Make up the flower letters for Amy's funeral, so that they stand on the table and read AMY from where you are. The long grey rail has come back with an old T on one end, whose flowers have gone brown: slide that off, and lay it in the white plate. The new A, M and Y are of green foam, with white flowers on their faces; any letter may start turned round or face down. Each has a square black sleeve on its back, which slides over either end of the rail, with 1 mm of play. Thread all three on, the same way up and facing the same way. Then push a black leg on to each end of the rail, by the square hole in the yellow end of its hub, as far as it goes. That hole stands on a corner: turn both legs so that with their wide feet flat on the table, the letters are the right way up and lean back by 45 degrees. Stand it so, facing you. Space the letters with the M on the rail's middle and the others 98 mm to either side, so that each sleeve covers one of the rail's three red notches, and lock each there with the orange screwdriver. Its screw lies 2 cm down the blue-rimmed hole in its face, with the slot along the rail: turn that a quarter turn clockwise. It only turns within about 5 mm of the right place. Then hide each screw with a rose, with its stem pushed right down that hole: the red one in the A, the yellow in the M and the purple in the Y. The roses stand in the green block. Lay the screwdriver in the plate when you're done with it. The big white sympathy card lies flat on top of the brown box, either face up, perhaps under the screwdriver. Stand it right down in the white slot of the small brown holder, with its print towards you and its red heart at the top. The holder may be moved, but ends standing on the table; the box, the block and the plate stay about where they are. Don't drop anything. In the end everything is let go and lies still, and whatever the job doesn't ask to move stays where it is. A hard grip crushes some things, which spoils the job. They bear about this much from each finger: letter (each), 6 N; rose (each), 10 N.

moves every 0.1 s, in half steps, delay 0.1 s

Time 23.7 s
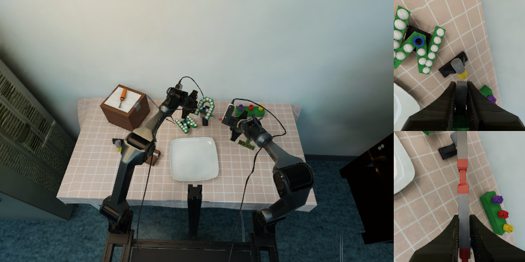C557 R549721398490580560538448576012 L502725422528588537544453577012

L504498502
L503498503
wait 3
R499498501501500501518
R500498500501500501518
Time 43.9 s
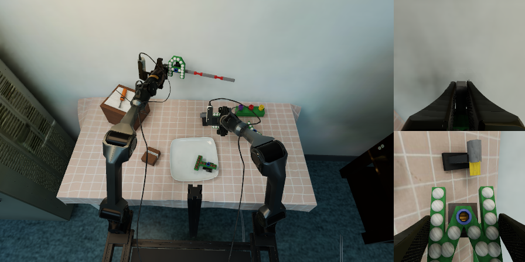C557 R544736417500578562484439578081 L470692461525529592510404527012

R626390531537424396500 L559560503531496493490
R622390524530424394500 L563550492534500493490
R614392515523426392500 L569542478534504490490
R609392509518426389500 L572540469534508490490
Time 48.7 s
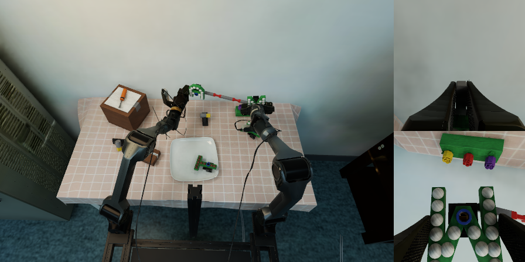C557 R575705420520551584404525508081 L494712452534494594501400493012

R496516498
R494520497
R493522495
R490518498500504506500
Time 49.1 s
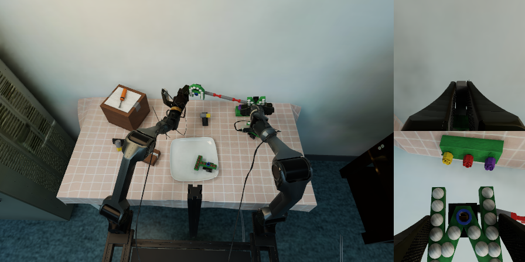C557 R575707420521551584403524509081 L494712452534494594502400493012

R489514499501508510500
R486512502505514520500
R483512505506520527500
R480512508506522530500
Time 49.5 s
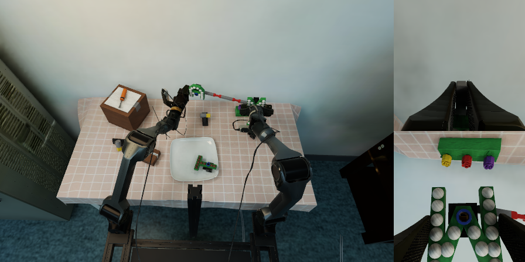C557 R575707419524550583403513520081 L494712452534494594501400493012

R478510509507520529500
R481506509505512520500
R488506508502506511500
R500504506
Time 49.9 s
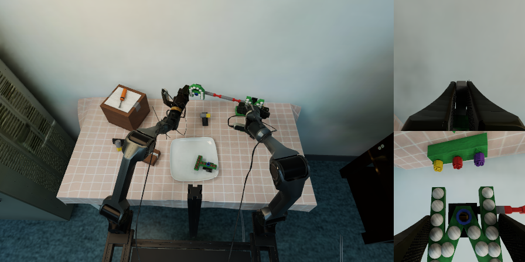C557 R572708420523550583403503525081 L494712452534494594501400493012

R503504506
R503504506
R503504506
R503504503
R503502503
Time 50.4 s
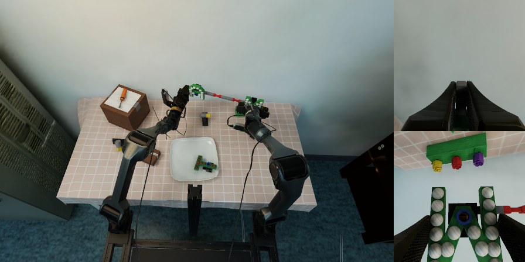C557 R571708420523551583403503525081 L494712452534494594502400493012

hold
hold
hold
hold
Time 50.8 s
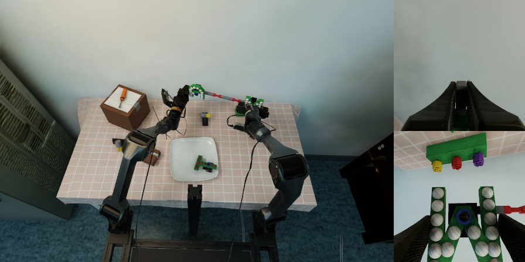C557 R571708420524551583403503526081 L494712452533494594502400493012

R486500505 L500500500504500499490
R468500510501498501500 L500500500510500496490
R444500516 L500498500510500496490
R425502522 L501500499506500497490
R415504523
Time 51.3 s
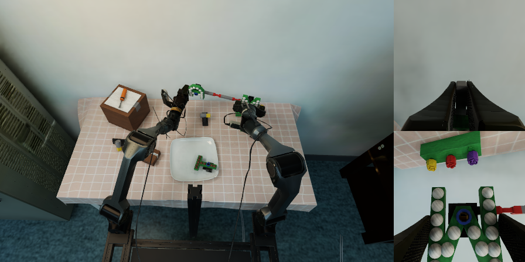C557 R565708423523550583403502526081 L494711452533490594500401489012

R414504522
R414504522
R417504522
R417506522
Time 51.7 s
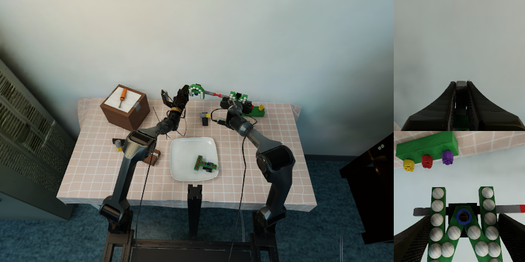C557 R548708428523550584404501526081 L494712452533490594500401489012

R417506522
R417504522
R417504522
R431504517
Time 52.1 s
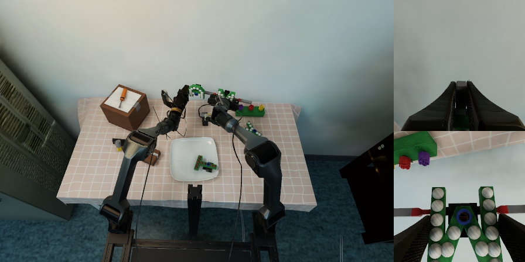C557 R536708432524550583404501527081 L494712452533490594500401489012

R446504512
R470504506
R486504499
R493506498
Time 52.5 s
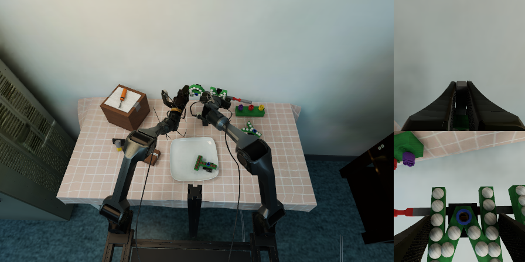C557 R530708434524550583404502527081 L494712452533490594500401489012

R494504500
R493504498
R493504498
R494504500
R496504498
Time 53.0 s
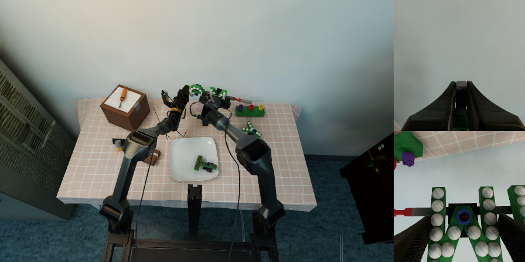C557 R530708434524550583404502527081 L494712452533490594500401489012

R496504498
R496504498
R497504497
R499504499
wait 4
R503502497 L499500501504500499490
R506502497 L499500501507500499490
R497500500 L499496501510500496490
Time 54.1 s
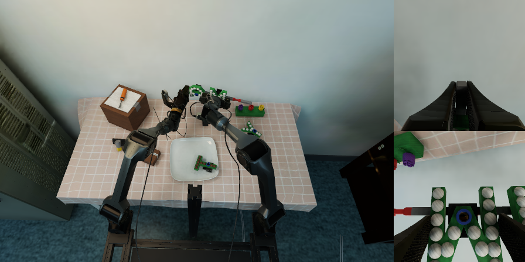C557 R531710433525551583404503527081 L494713452534489593501401488012

R487494504 L496492501513500494490
R487490506 L496488501514498495490
R488492505 L496490501514498495490
R494494503 L497492503510498496490
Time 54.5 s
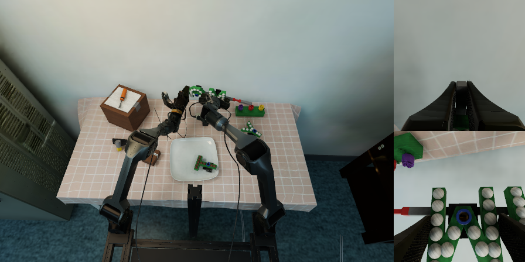C557 R529709434524550583403503526081 L494712452533483593499402482012

R497496503 L497494503506500497490
R497496503 L497494503
R497496503 L497494503
R499496501 L497494503
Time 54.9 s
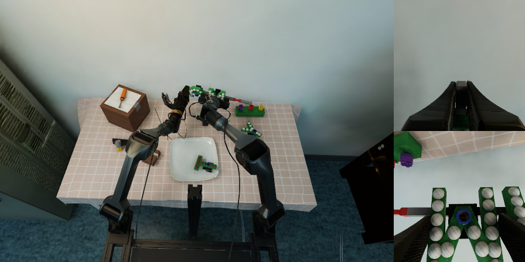C557 R529709434524550583403503526081 L494712452533481592498402481012

L496496501
L497498500
hold
hold
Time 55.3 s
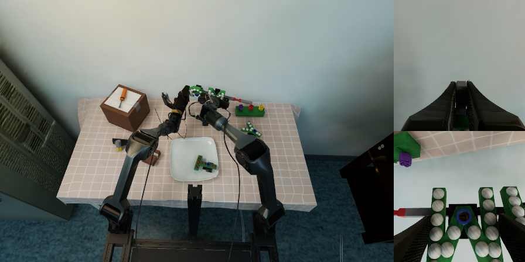C557 R529709434523550583403502526081 L494712452533481592498402481012

hold
R507500499499502499500 L500498500499500501490
R511500498497506497500 L500498500496500501490
R511500498 L500500500494500503490
R510500499 L500500500491500502490
R510500499 L499502501491500502490
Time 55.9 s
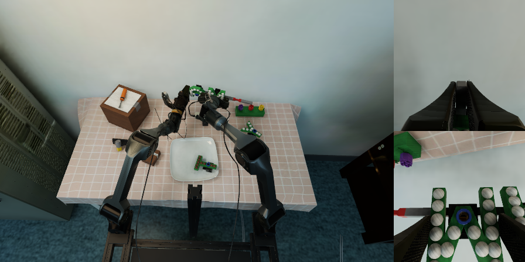C557 R529709434524550583404503527081 L495711452534482592498402481012

R510502499 L499504501494500503490
R509502498 L497504500
R509502498
R508502500
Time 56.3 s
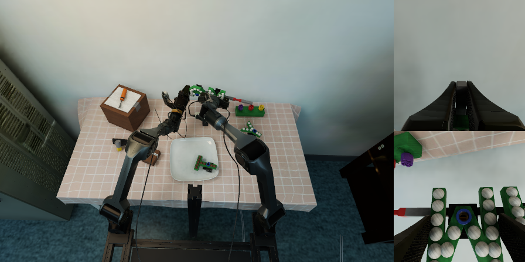C557 R529709434525551583404503527081 L495712452534483593499402483012

R508502500
R508502500
R506500500
hold
